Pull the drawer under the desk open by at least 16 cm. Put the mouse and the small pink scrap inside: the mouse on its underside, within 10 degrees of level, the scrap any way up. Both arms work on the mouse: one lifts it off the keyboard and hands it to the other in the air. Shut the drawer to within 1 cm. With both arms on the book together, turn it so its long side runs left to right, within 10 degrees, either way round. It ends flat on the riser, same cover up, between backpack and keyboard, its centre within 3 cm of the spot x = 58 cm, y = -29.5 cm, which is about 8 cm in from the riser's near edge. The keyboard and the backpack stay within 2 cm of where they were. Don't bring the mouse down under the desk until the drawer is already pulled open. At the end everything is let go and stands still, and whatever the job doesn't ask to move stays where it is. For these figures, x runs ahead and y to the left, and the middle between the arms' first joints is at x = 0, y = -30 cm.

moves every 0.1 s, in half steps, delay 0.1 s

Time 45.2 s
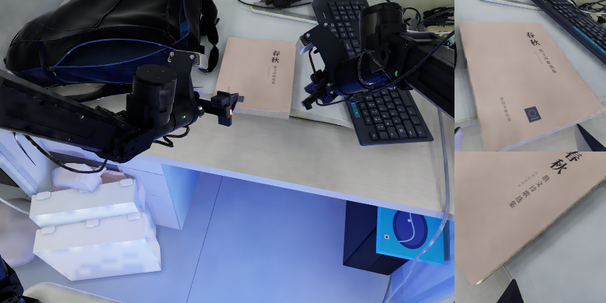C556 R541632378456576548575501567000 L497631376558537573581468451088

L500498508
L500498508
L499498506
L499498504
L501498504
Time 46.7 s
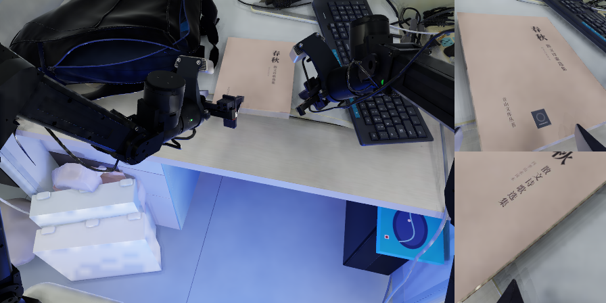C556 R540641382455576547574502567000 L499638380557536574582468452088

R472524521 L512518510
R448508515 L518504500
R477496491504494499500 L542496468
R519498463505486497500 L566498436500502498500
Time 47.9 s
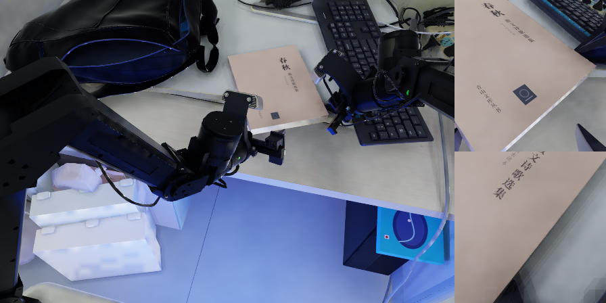C556 R554646379456577546559486579000 L521642362558537573582471450089

R478502531503472505500 L540494477497518497500
R473504543503472503500 L538494477497518497500
R468504548501478506500 L538494477497520497500
R463508547497484507500 L534496478499518496500
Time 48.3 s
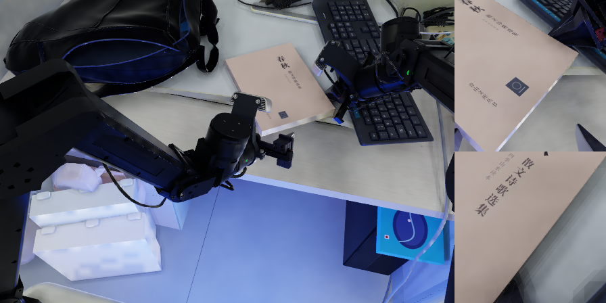C556 R554646388453576544550482585000 L525641361560537571580470448089

R458508542495488507500 L533496483500512498500
R454510535493490506500 L533498484500506498500
R452510523493496506500 L532498487500500498500
R448512513491500506500 L526498490500496498500
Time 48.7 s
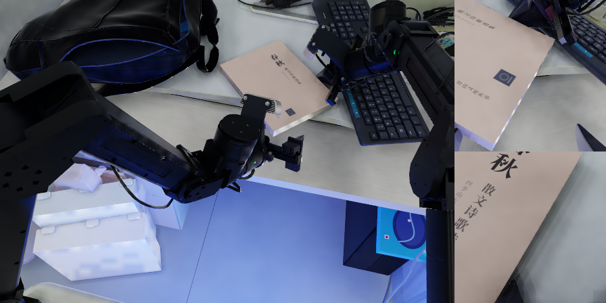C556 R550645400451575544547480586000 L529641359563536569578469446089

R444512514492508508500 L523498495500496500500
R440512517494516510500 L522498497498494500500
R437512520494524510500 L519498502498494500500
R434512525496528509500 L517498502500492498500
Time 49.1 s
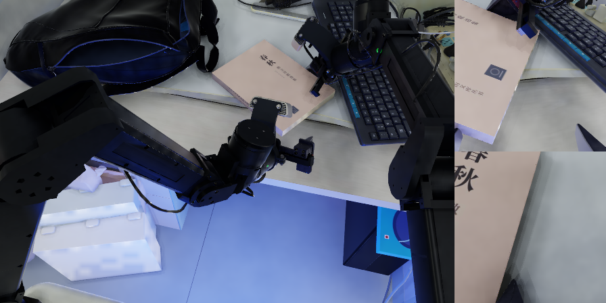C556 R546645406455574550555479581000 L533641358559536573581469450089

R427516522494532511500 L519496504500494498500
R424522519494536511500 L519496504500494498500
R439528501490522510500 L513498503
R456534485488506509500 L506500501
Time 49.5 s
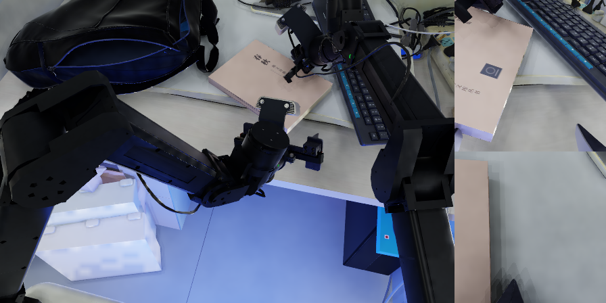C556 R538642414466569564572476565000 L535641359555536576583469454089

R474538477485498505500
R480540476484496503500
R480540474482494504500
R480540474482494504500
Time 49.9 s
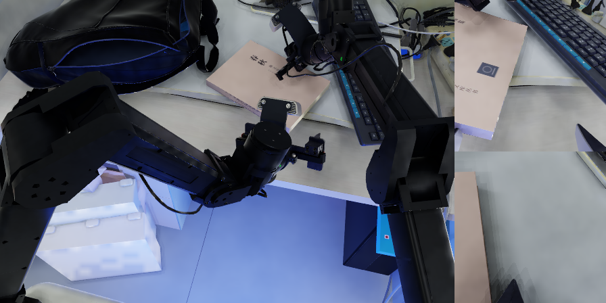C556 R536642415467568565575477562000 L536641359555536576583469455089

R480540474484494503500
R480536476486494503500
R480536476484494503500
R481536478484494503500
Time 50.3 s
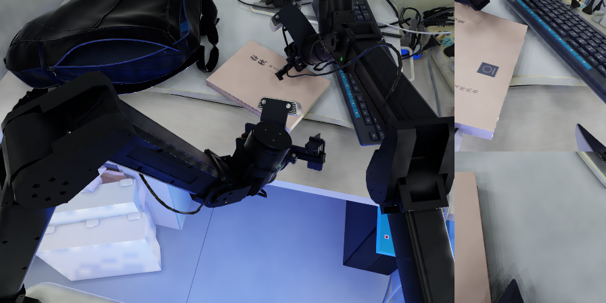C556 R536642415467568565575477562000 L536641359555536576583469455089

R481536478484494503500
R480536476486494503500
R480536476486494503500
R480536476486494503500
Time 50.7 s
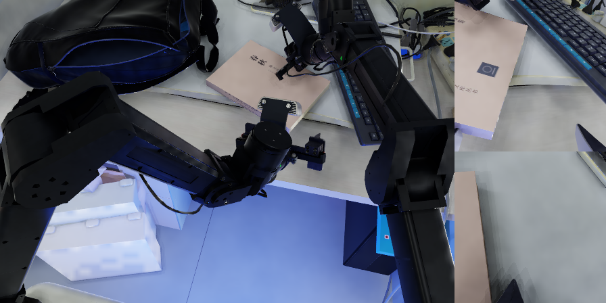C556 R536642415467568565575477562000 L536641359555536576584469455089

R480536476484494503500
R480536476484494503500
R480536476486494503500
R480536476486494503500
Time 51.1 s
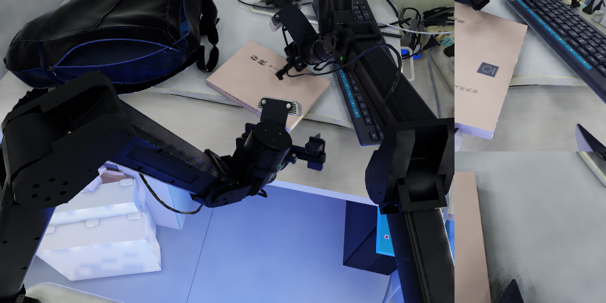C556 R536642415467568565575477562000 L536641359555536576584469455089

R481536478484494503500
R480536476484494503500
R480536476484494503500
R480536476484494503500
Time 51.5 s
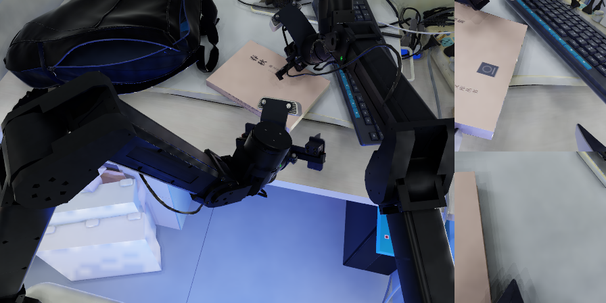C556 R536642415466568565575477562000 L536641359555536575583469454089

R481536478486496503500
R481534478486496503500
R481534478486494503500
R483534477486494501500
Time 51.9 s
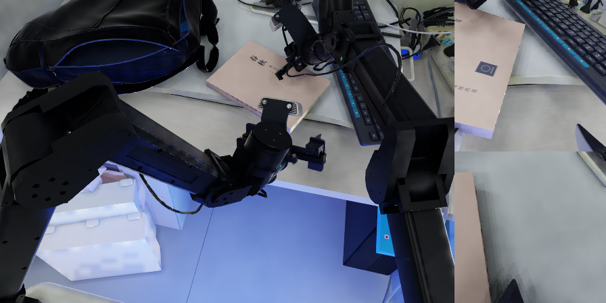C556 R536642415466568565575477562000 L536641359555536575583469454089

R483534477486494503500
R483534477486494503500
R481534478486494503500
R481526486491498506500 L508498510500506500500
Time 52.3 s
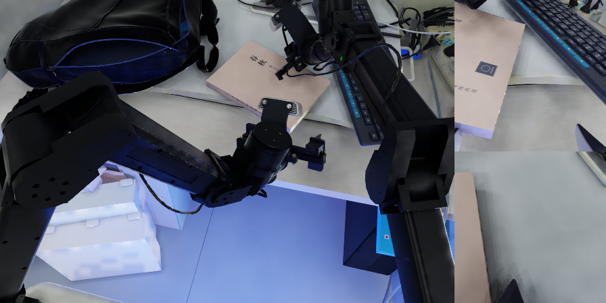C556 R536642415466568565575478562000 L536641359555536575583469454089

R480518494496502511500 L519498520500510500500
R478512501497502515500 L530500534500506500500
R476510503497504515500 L535498548500496500500
R483514498494502511500 L533498556502488502500
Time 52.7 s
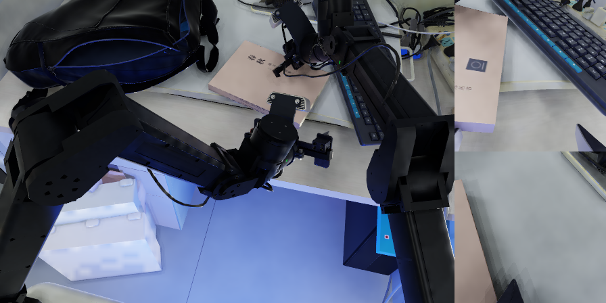C556 R534641417464563568578480560000 L542641362559536572581468450089

R490520492493500506500 L527500560500484502500
R498522490492500500500 L514498554500482502500
R503526487489500498500 L500498549500482502500
R511496485490504500500 L489500535502486502500
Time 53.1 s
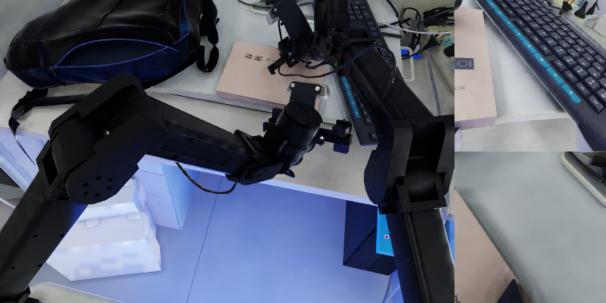C556 R531640418460560569578483560000 L550641369557536574582467453088

R517464482491508504500 L485502524502490502500
R537444465493508504500 L471494496502490502500
R555424459500508502500 L461486472502490502500
R546424484510506500500 L472482473502494502500
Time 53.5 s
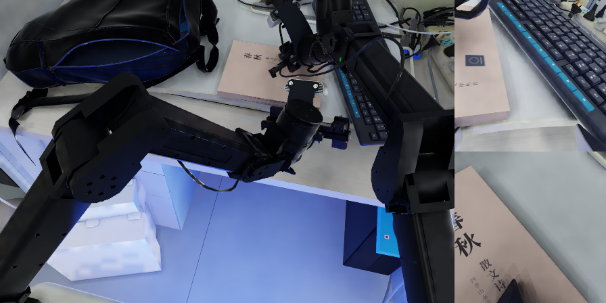C556 R532639410459568561578492562000 L547642370553537576585469457088

R532434514518506498500 L495480485
R518458518516504499500 L497490497
R512466516514502497500 L494496499
R514458519516504499500 L496496499
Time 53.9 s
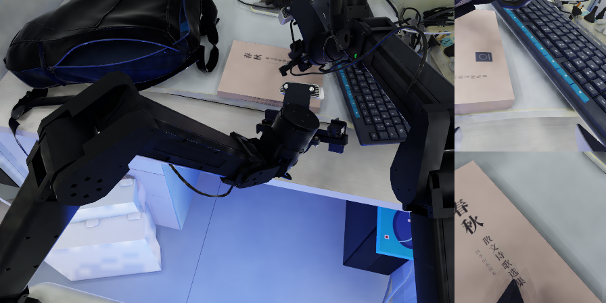C556 R536636407460568562579492560000 L545639367552536577585469457088

R515454521516504499500 L498496500
R514462517512504499500
R510482510506502499500
R507494505
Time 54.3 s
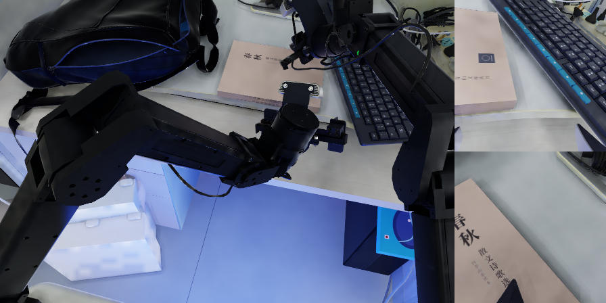C556 R537631409460564566580489559000 L545639368552536578585469458088

R505496503
hold
hold
hold
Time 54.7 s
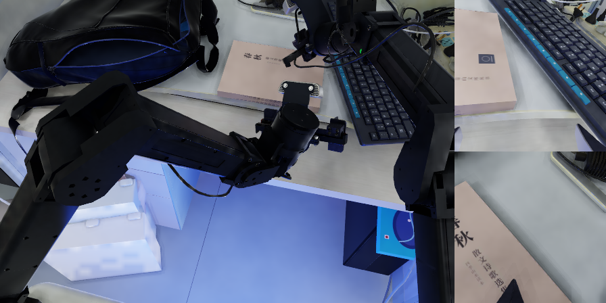C556 R538630410461563567580488559000 L545639367552536578585469458088

R500504498
R500504498
R500504498
hold
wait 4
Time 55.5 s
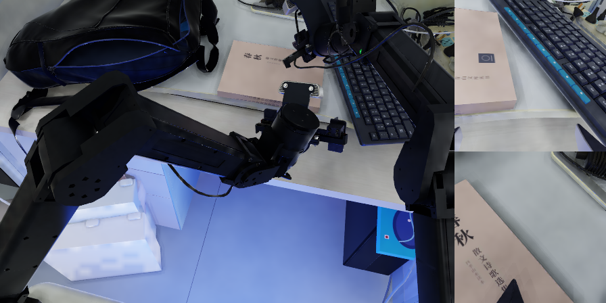C556 R538630410461564566580488559000 L545639367552536578585469458088

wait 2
R526488488501510504540 L475486481
R554478474500520510540 L449470464
R578458454505530515540 L413460460501502504500
R592446441508536517540 L390462465504504509500
R575446420508536517540 L375472472506508517500
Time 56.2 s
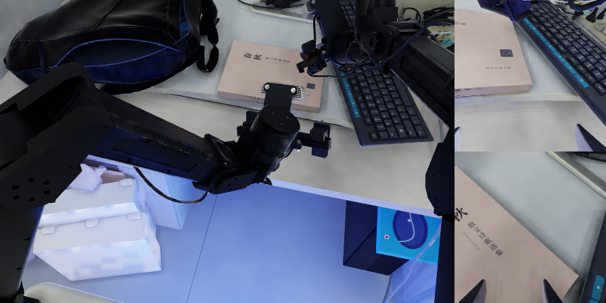C556 R548628401466563570587493549051 L533633361551538577586471457088

R560454407505534515530 L372478477507510521500
R539464395501530512514 L372480477507510521500
R531472391496528511500 L372484475507512523500
R526478386497530507500 L386492476505512523500
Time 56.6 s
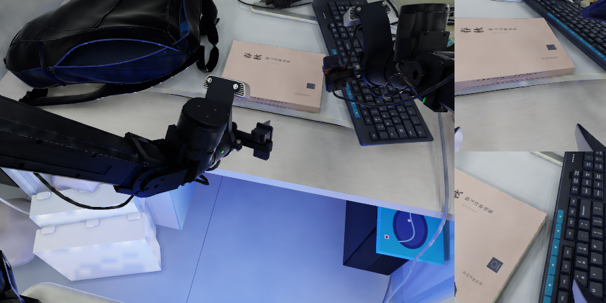C556 R558620381476560576595500530087 L507627356550540577587482453088

R526480384498532502500 L401496479503510522500
R522476403502528500500 L446504487501508514500
R515476421506524499500 L482510492498506509500
R509490457502516500500 L501514494497504505500
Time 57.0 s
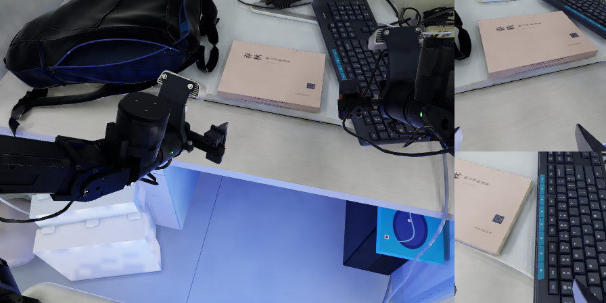C556 R562615360489560580599500514087 L492624354549542576586491450088

R505498487500508500500 L499512496
R502506502 L502510498
R502506502 L500508498
R502506502 L502508500
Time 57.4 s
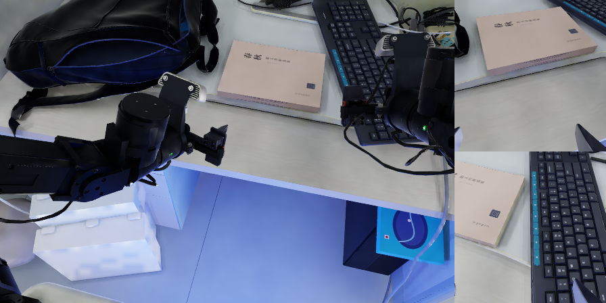C556 R563613356492559581600500510087 L492625353549543576586492449088

R502504502 L502506500
R500504502
R500504502
hold
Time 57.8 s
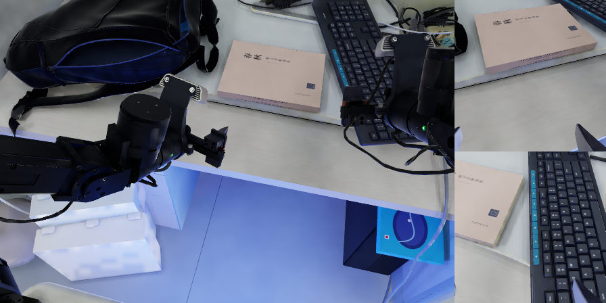C556 R563614356493559580600500509087 L492625353549544575586492449088

hold
hold
hold
hold
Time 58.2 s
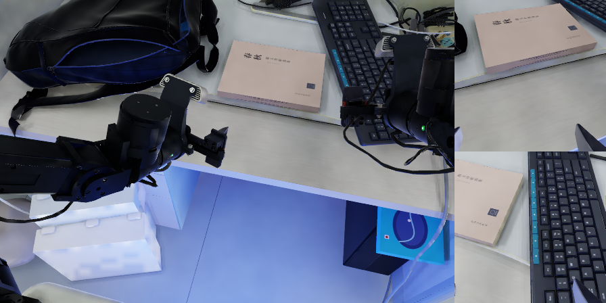C556 R563614356493559580600500509087 L492625353549544575586492449088

hold
hold
hold
hold
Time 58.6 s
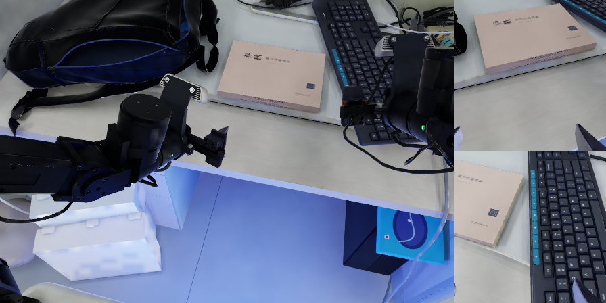C556 R563614356493559580600500509087 L492625353549544575586492449088

hold
hold
hold
hold
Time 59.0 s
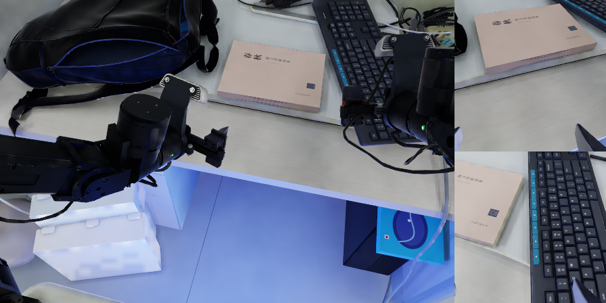C556 R563614356493559580600500509087 L492625353549544575586492449088

done
